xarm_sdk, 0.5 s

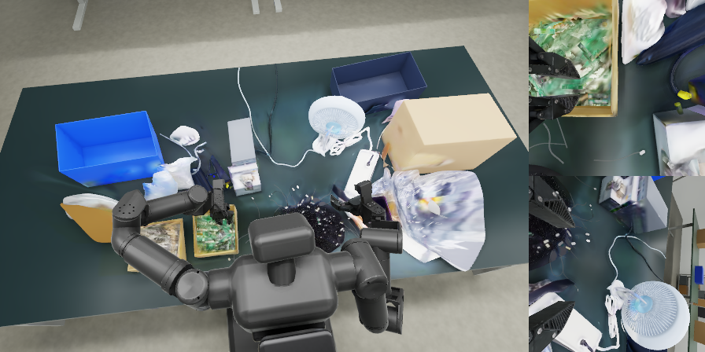R 369 -315 216, 77 25 -59, 30 -95 -2, 108. L 340 196 60, 0 0 -100, -1 -100 0, 28. Camera -107 40 1351, 45 -3 -89, -11 -99 -2
right.set_servo_cartesian([369.1, -315.5, 216.0, -178.4, -53.9, 16.1])
right.set_gripper_position(850)
left.set_servo_cartesian([340.2, 196.3, 59.7, 179.8, 0.1, -0.7])
left.set_gripper_position(220)

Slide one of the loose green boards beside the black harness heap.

left.set_servo_cartesian([341.9, 195.1, 59.2, 179.8, 0.1, -0.7])
left.set_gripper_position(211)
